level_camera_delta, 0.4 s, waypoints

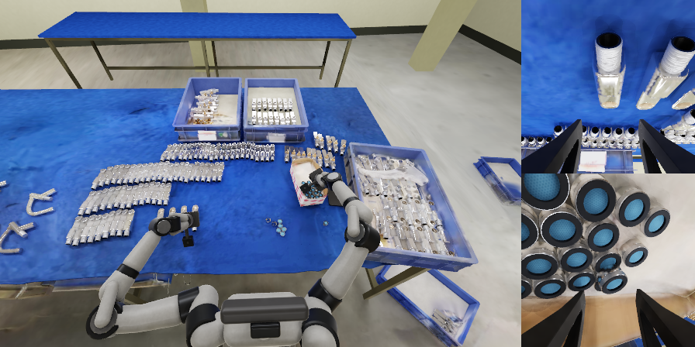R 312 939 709, 5 89 44, -51 -36 78, 41. L -308 933 489, -8 84 54, -99 1 -15, 45. Camera 1013, 1 77 63, 100 -2 0

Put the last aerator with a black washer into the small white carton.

R506445449490497499502 L500500500499501500501
